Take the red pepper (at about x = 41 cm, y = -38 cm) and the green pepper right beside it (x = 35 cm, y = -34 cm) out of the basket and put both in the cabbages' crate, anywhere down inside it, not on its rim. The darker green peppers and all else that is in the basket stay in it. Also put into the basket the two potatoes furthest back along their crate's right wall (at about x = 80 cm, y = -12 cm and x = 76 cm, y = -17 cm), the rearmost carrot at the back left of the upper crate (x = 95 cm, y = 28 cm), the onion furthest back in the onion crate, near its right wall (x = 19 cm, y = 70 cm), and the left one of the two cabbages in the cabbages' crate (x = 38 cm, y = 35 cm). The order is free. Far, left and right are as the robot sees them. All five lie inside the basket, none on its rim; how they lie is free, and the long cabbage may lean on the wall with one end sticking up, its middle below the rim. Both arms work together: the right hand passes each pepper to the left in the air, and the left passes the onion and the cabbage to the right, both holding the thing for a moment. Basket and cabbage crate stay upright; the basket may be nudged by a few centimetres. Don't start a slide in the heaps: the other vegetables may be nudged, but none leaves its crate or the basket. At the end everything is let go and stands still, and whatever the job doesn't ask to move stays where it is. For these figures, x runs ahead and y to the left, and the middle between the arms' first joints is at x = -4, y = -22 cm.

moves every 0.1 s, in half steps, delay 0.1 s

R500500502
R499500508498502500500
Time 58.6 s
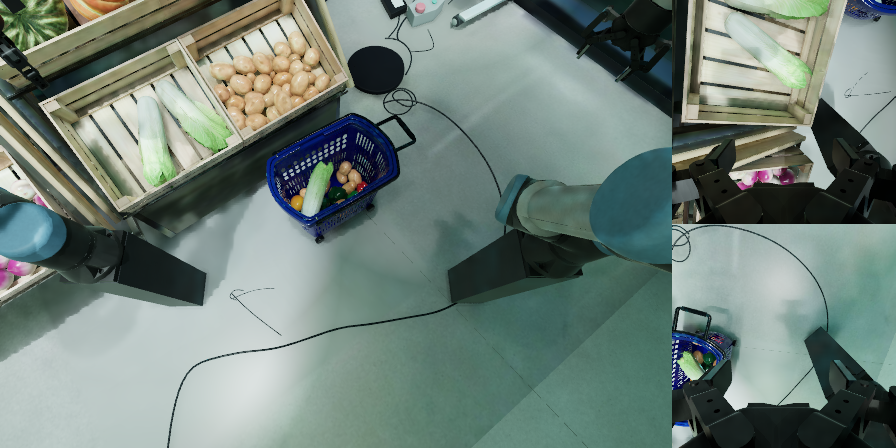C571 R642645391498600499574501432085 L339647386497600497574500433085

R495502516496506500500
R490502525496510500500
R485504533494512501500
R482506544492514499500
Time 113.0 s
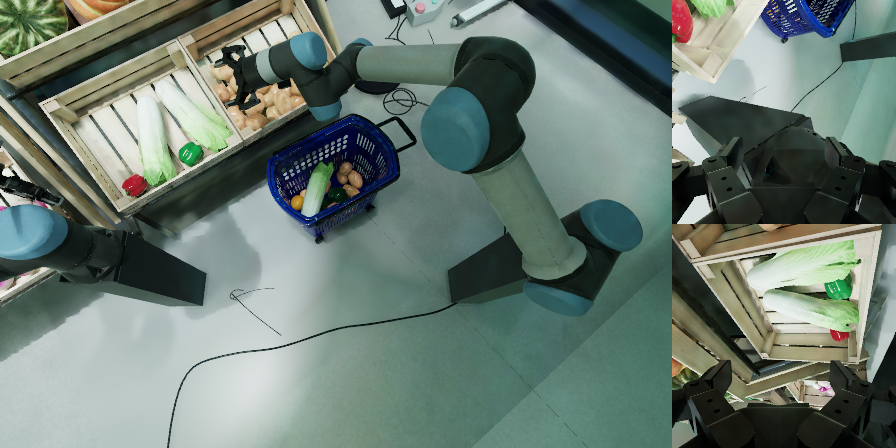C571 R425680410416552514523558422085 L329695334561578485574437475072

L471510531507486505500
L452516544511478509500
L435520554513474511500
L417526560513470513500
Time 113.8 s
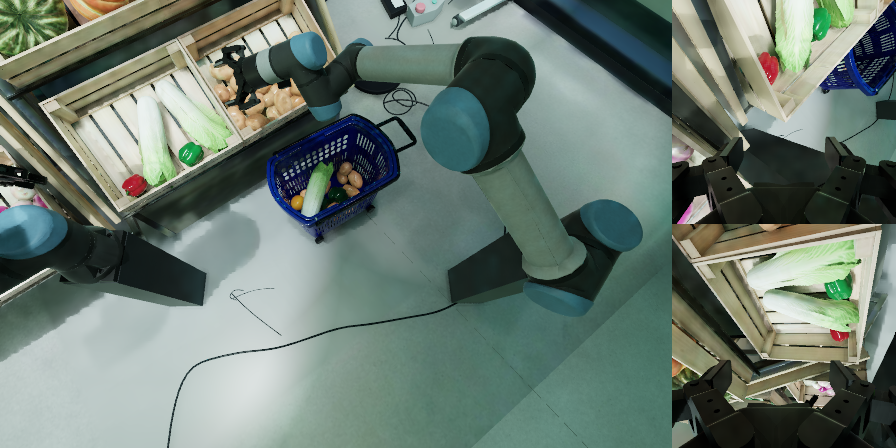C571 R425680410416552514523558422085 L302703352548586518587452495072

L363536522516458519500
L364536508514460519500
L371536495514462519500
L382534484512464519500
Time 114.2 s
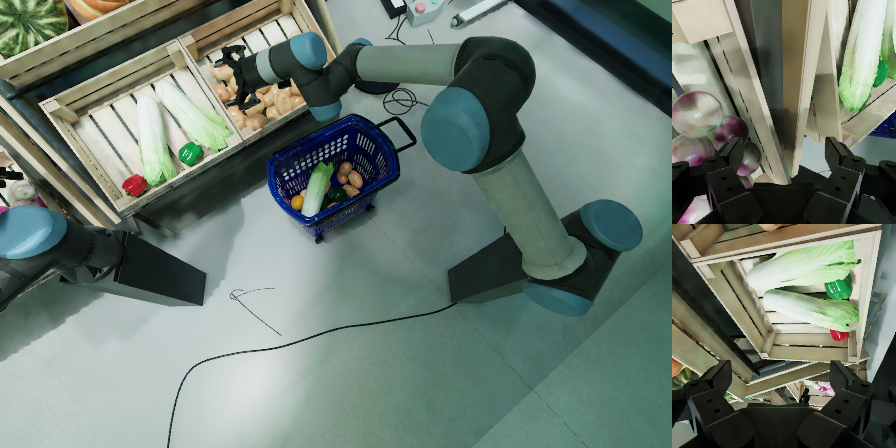C571 R425680410416552514523558422085 L277709355530588537592463513072

L398528477509468515500
L415524475507474513500
L438518479505480510500
L463512485503486506500
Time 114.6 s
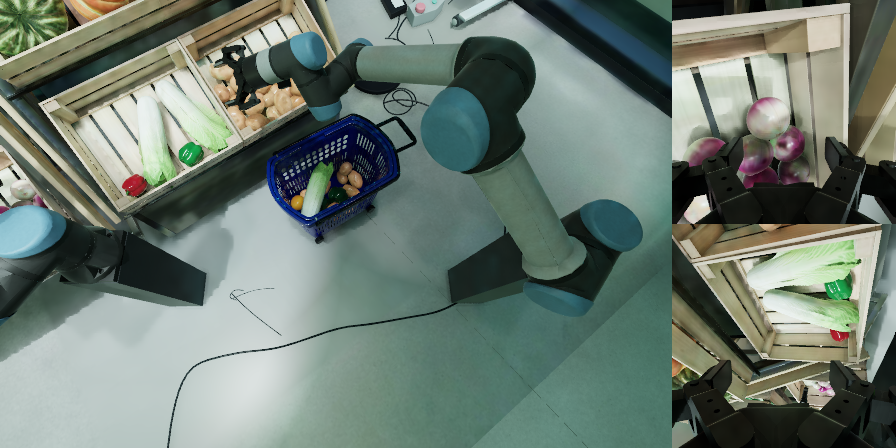C571 R425680410416552514523558422085 L261714351515588546591470527072

L483504491500494502500
L495502494
hold
hold
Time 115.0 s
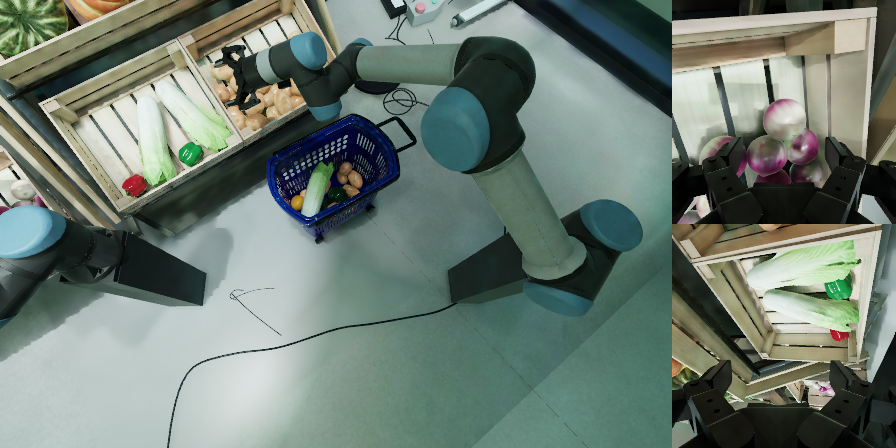C571 R425680410416552514523558422085 L259714351513587547591471529072

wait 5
L503512506
L503522512498500498500
L505528516
L505528516496502496500
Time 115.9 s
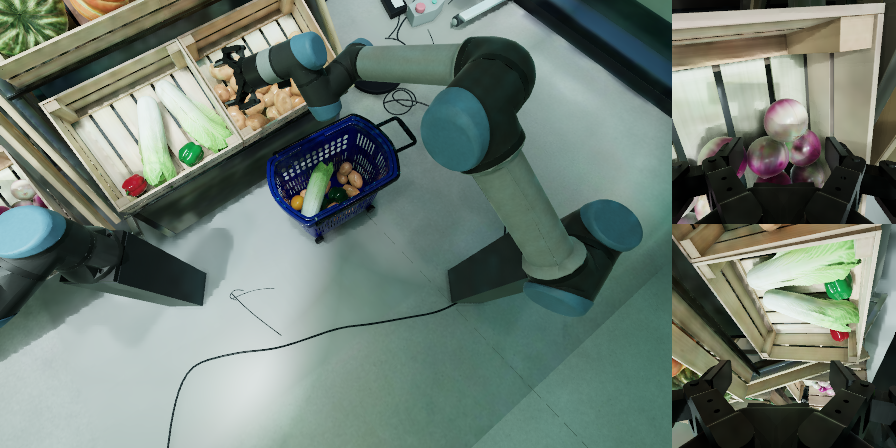C571 R425680410416552514523558422085 L259717352514588546591470530072

L506528518
L504528520496502496500
L504528520
L503518514
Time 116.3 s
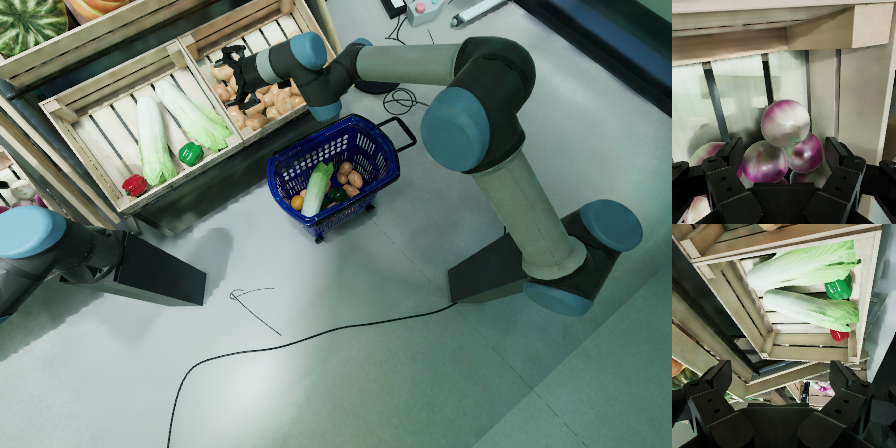C571 R425680410416552514523558422085 L260723354516589544590469530072

L503520514498500498500
L505522514
L506528518
L506528518498502498500
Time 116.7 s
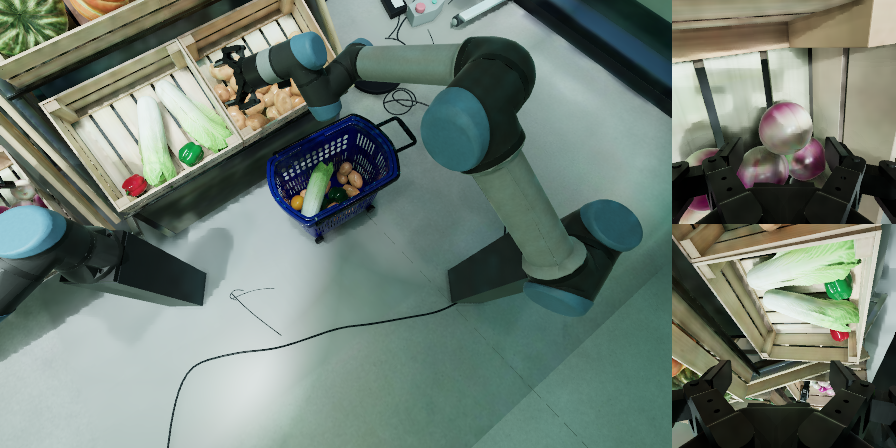C571 R425680410416552514523558422085 L261727357516589543590469531072

L506528518
L506528520
L504528520498502500500
L503520514
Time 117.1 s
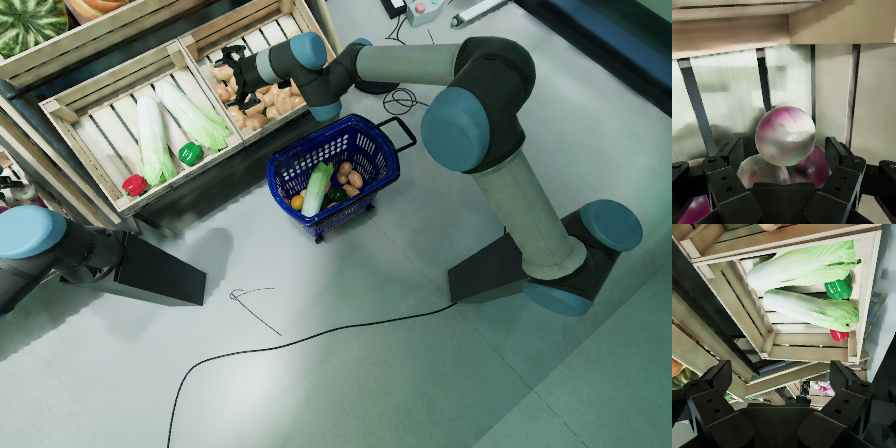C571 R425680410416552514523558422085 L262732359518589541590468530072

L503520512
L505522514
L507528515
L505522514
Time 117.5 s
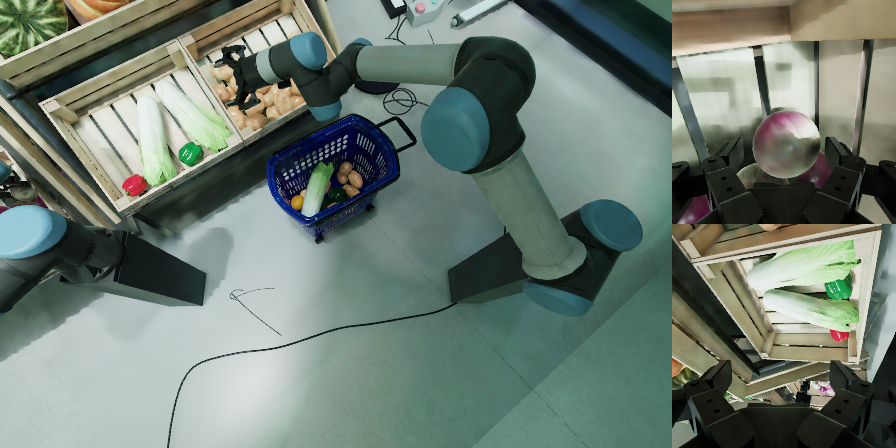C571 R425680410416552514523558422085 L262736361518590541590469530072

L505518512
L503510510
L501506506
L500500504500500500460
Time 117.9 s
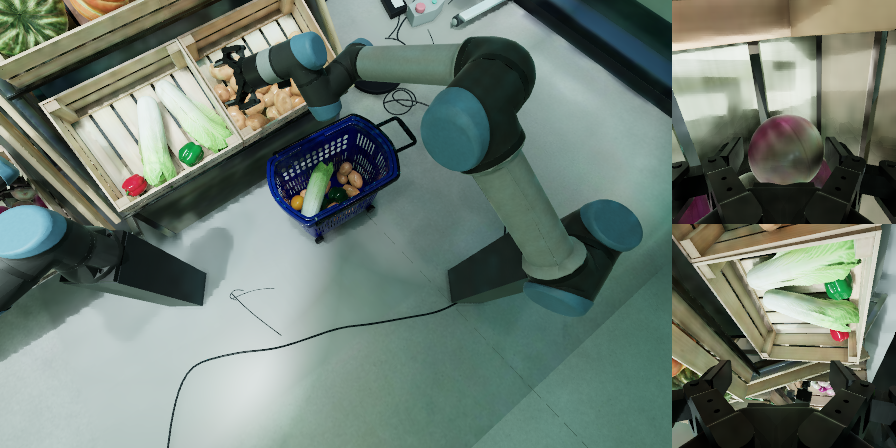C571 R425680410416552514523558422085 L263738362518590541590469530072

L500500504500500500460
L498500504502500500460
L500494500502500500460
L500498502500500500460
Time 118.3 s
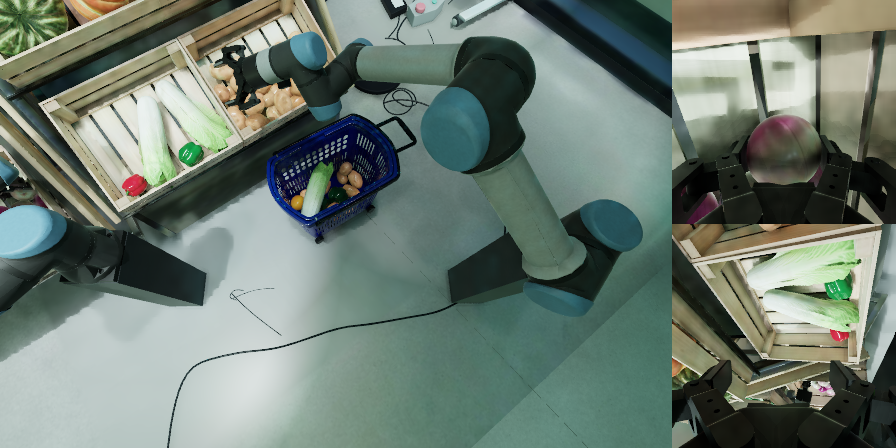C571 R425680410416552514523558422085 L263738362518589541590468530057

L500500500
L500500500
L500500500500500500514
L500496500
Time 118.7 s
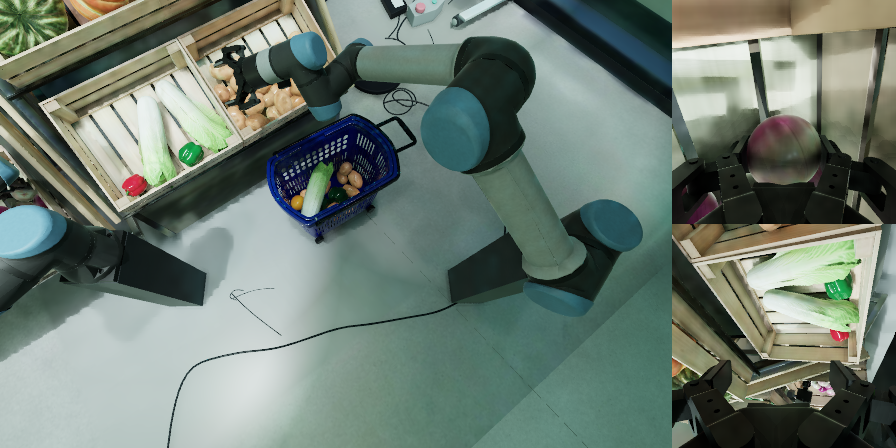C571 R425680410416552514523558422085 L263738362518590541590468531056

hold
L500498500500500500495
L500498500500500500487
L500498500500500500488
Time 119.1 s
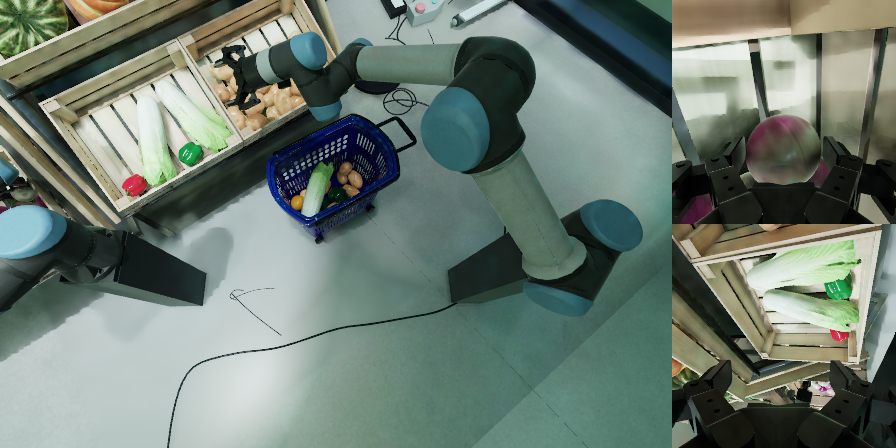C571 R425680410416552514523558422085 L263738362518590541590468531058

L500498500500500500460
L500498500502500500460
L500498500502500500460
hold
